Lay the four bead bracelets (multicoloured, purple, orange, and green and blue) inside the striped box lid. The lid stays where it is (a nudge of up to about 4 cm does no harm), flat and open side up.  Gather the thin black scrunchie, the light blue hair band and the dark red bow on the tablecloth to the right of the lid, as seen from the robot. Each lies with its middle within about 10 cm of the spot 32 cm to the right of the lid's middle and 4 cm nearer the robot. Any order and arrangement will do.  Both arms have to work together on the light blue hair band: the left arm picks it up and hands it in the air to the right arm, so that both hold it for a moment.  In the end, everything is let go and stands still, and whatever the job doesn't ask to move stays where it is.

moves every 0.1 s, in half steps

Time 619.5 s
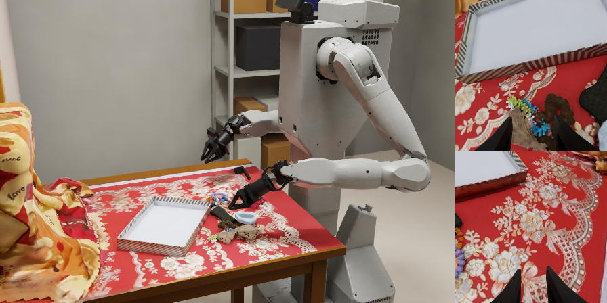C520 R479686737437558449428479566023e599669830 L507689637422562509533528590037e657662642

R514512480520478497500 L487496483478532485500
R513512483520478497500 L485496482478532485500
R513512483521478495500 L487496484478534484500
R513512483521478495500 L485494482478534485500
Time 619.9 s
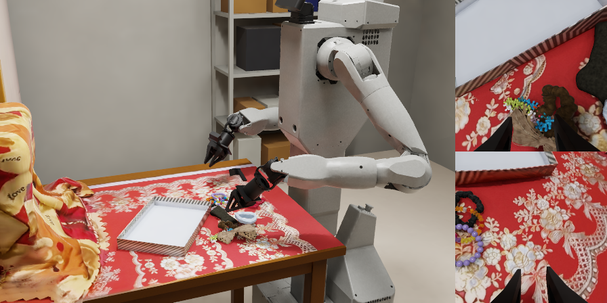C520 R483688732447567448418475551023e587668837 L505691637434573517556533576037e650654623

R511510483520480497500e434492523 L483490477477532487500
R510512484520480497500e434492518 L484492479478532485500
R511514483520480497500 L483492483480532486500
R511512483521478495500 L478490479479532488500
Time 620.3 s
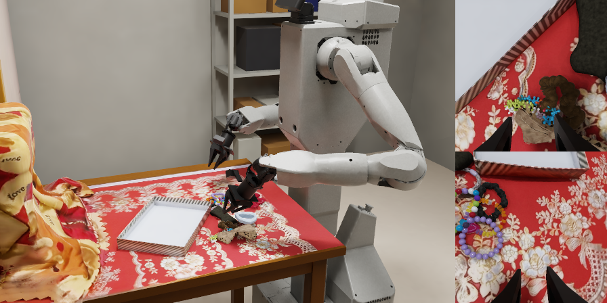C520 R487689727456573448411472537023e576666841 L504693636446581521574533559037e642646611

R505510487520480497500 L477490476479532488500
R504512484520482497500 L478492479480534486500
R513514475517482494500e496528447 L476490478480534486500
R517514472515482493500 L477490476480534486500
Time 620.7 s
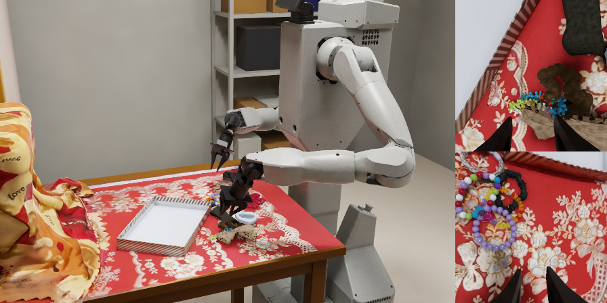C520 R490691724466582453406470518023e572670834 L502694634461589522588530536037e631641604

R513510475517480495500 L476490478480534486500
R504510482520480497500e454506479 L475490480479534488500
R504510484520482497500e453504476 L475488482481532489500
R508512479518482496500 L478490485481532487500
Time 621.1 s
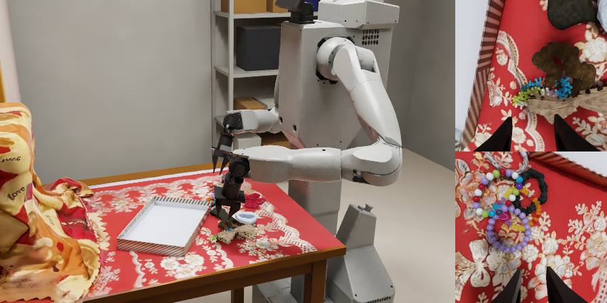C520 R493692719474588460404472501023e564671829 L500695630477596517597522510037e620639600

R513512477517480495500 L478492490483532487500
R506510485520480497500e451500476 L477494494483532487500
R498510489522482499500e461506467 L479494492483532487500
R507510475518482498500 L479492492483532487500
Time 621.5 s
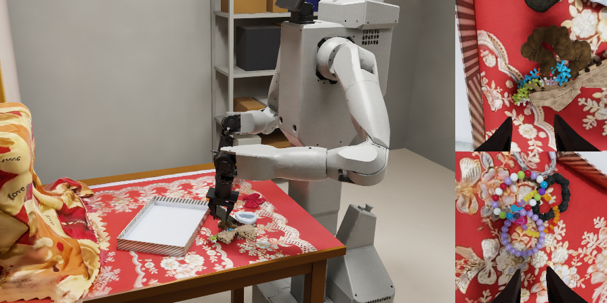C520 R498695714484594469405477481023e554671824 L498696629493599508598508482037e608639600

R519510471515478493500 L479492492483532487500
R505508481518480496500e461502462 L479494492485534488500
R495508483520482499500e467504458 L481496495491536495500e464476489
R507510475518482496500 L482496496497538501500e479470482
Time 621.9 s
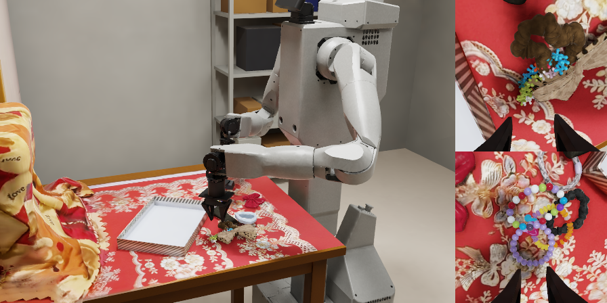C520 R501696710491597479408484464023e546671818 L496698630502600501590499457037e600638601

R521510472518478492500 L485492488499540504500
R506506477516480497500 L486488476499538504500
R492504486510490502500 L491494484497522503500
R497506490511492500500 L496498494499520502500
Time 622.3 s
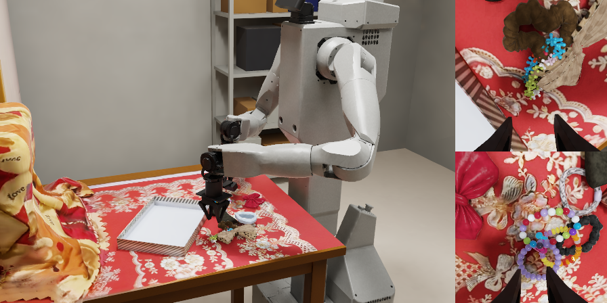C520 R504697705495599487413490451023e537670812 L494697627500600500578500438037e598634599

R508510490512490496500 L497500497500522500500e494480487
R503508491512488496500 L495500496500524500500e492476486
R484500498508496501500 L492490486499514502500
R480500501508498503500 L490488486499512504500
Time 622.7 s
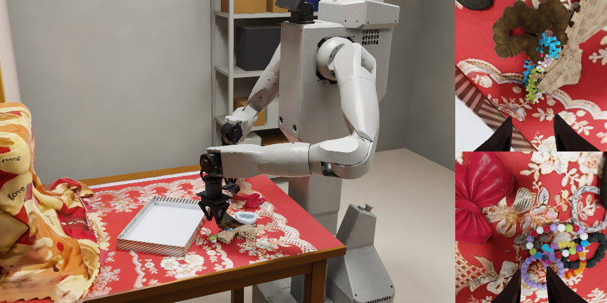C520 R507698702499600492417495444023e528666810 L493698628501600500570499428037e596632598

R496508499509494499500 L495494490499518502500
R505512498511492498500 L496498494499520502500
R497506497511494500500 L496498494499518502500
R484498498506498500500 L498498495500510500500
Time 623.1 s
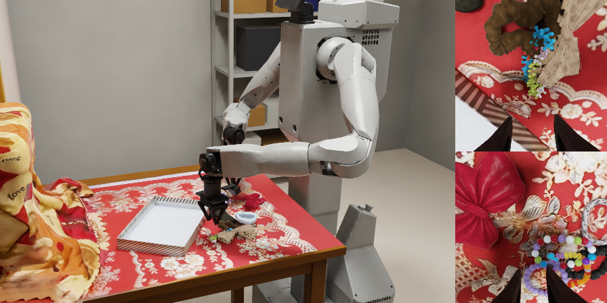C520 R509699701500600499422499438023e518660808 L492698627500600500560500420037e596632597

R482498502 L500496496e498486493
R489504507 L499496497e498488493
R499510508 L497494497
R499510508 L500494496
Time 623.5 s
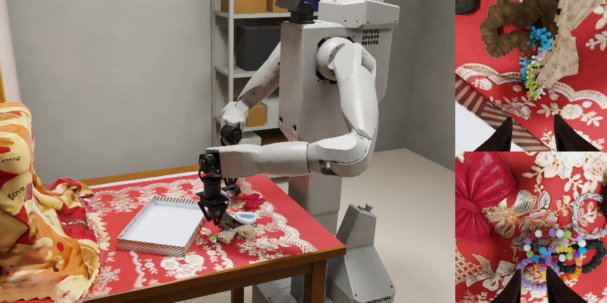C520 R507698700499600498421498439023e516659808 L492698627501600499558499419037e595631597

R498506506 L500494496
R499502504 L501496496
hold
hold
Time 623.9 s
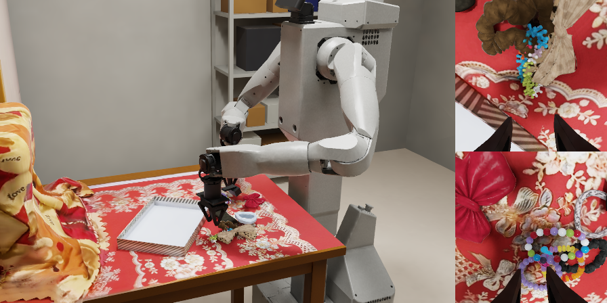C520 R507699701499600499421499439023e516659808 L493698626501600499559499419037e596630596

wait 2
R500522504 L496524499
R500546506500502500500 L495548496
R503560510 L497560497
R505558508501502498500 L504566506
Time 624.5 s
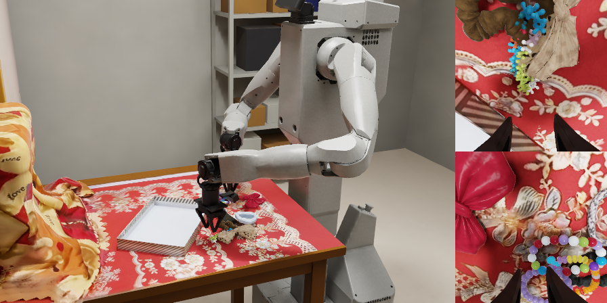C520 R507708703500600500420500441023e520661810 L491704623499600499560500420037e595632597

R503548503 L506564513
R502544501 L505556510
R501530496 L504540506
R502520494 L504528506
